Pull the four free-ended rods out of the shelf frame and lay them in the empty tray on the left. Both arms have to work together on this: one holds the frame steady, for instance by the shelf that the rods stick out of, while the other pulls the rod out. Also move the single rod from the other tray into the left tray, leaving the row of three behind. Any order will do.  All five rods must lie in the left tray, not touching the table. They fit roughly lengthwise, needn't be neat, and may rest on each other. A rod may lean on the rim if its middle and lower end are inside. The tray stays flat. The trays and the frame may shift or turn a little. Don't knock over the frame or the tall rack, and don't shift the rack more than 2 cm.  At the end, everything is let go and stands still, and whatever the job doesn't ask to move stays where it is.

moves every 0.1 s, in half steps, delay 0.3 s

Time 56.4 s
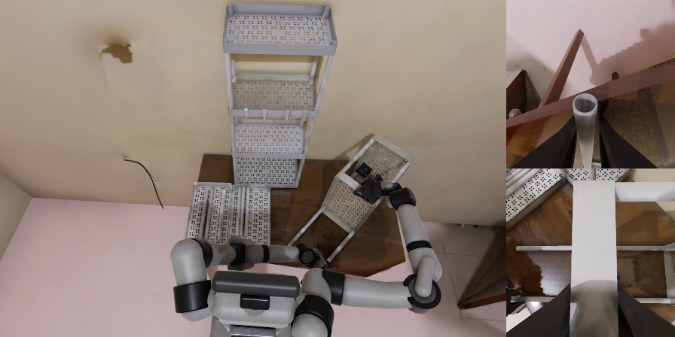C558 R609770393458582540570501572034e615716286 L584844337534592518429512570015e489759325

L485500484500500500493
L481498477
L474502471
L465506464
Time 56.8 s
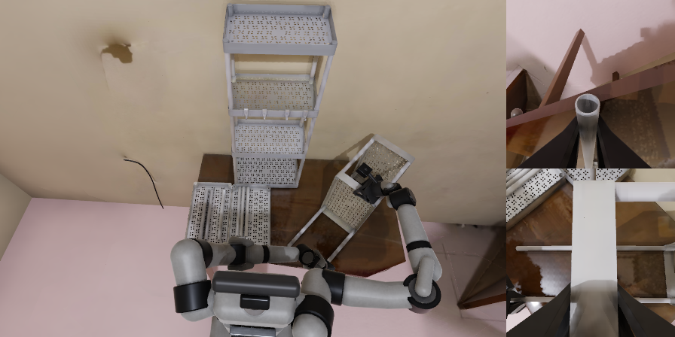C558 R609770393458582540570501572034e615716286 L584843336535592519429513569015e487760325

R504504499 L458512456
R504504499 L466500466
L476484483
L481446507
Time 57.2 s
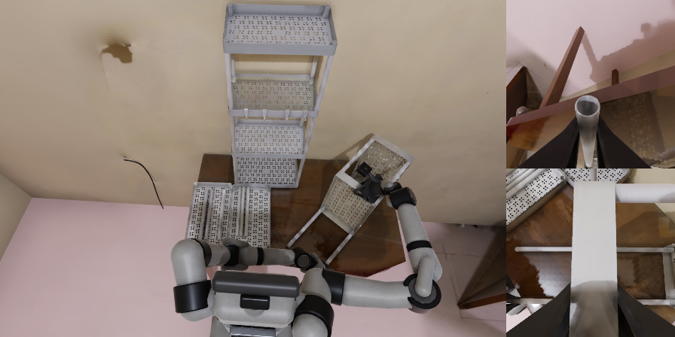C558 R609769393458582540569501572034e615716286 L579843329536592518430513570014e481761325

L480418514503498501490
L448418531503492503490
L414432539505488507490
L380460550505484509490
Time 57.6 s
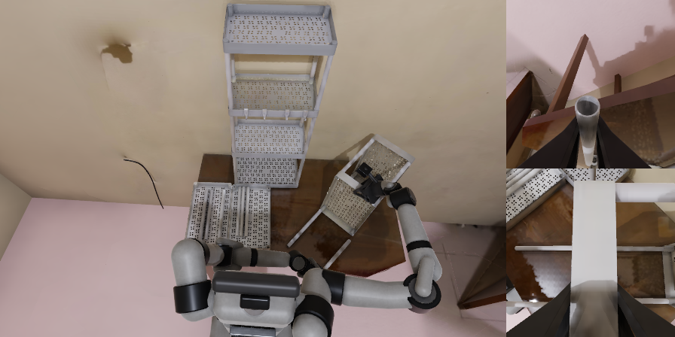C558 R609770393459582540570500572034e615716286 L577830328537591518429515569014e471760327

L369474554505482507490
L360490560505480509490
L358498561505480509490
L360500560505478507490
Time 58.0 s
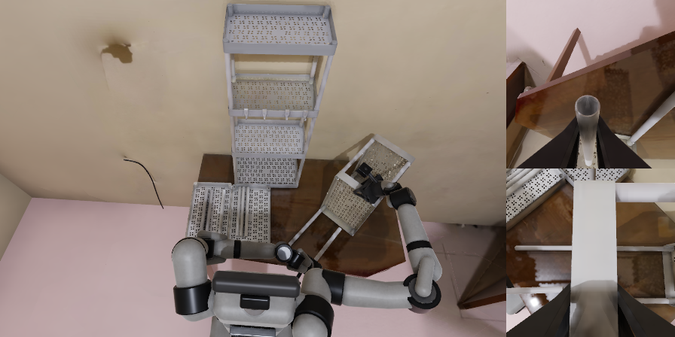C558 R609770393459582540570500572034e615716286 L559820334534592522424513563014e456756329

L361502557504480505490
L365502556504480505490
L366500558505480507490
L366496558505480507490
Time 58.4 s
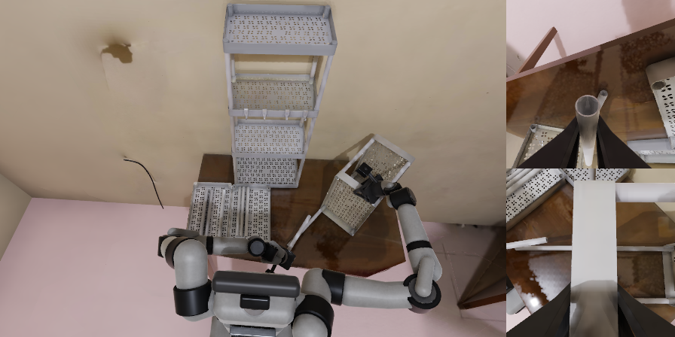C558 R609770393459582540570500572034e615716286 L530820345526592528414509551014e432745327

L366494558506480504490
L366494558504478505490
L365496556503478507490
L369492554502480506490
